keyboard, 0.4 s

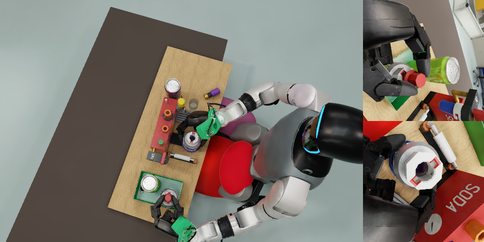R 33 1037 194, -17 70 -70, -97 0 24, 63, tips -1 47 136, -4 122 128, -42 41 60. L -47 976 -5, 2 27 96, 100 6 -4, 19, tips 5 -72 128, 1 -101 124, -42 -41 59. Camera 1110, 0 97 26, 100 0 0

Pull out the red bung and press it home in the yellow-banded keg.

R> x44 L> f9 x19
